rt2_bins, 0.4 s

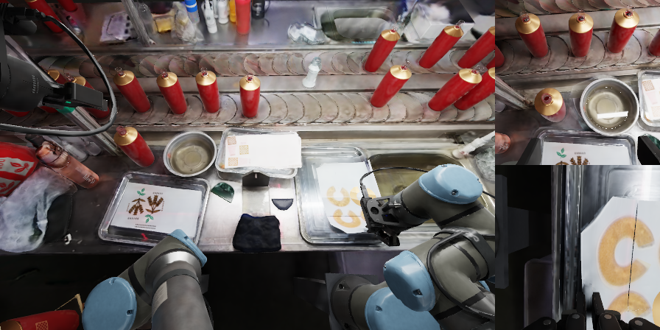R 206 -355 94, -8 -1 -100, 99 6 -8, 9. L 374 358 425, 48 -2 -88, -2 -100 1, 88. Camera 86 14 756, 44 2 -90, 3 -100 -1

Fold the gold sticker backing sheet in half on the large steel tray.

0 133 128 146 129 130 128 255 128 128 128 128 128 128 0
